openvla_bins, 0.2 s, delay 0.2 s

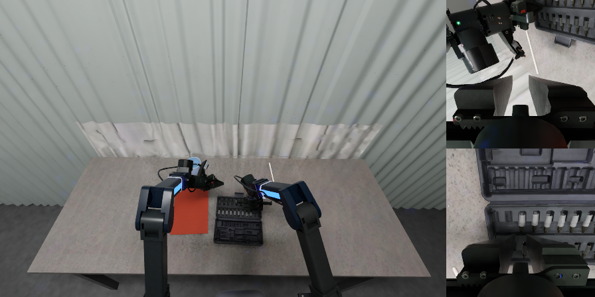R 143 301 1040, 1 58 82, -100 -4 4, 16. L -12 164 950, 86 16 48, -51 34 79, 22. Camera 1016, 0 -67 -74

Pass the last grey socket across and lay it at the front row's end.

158 116 97 154 123 124 121 128 128 128 128 128 128 67
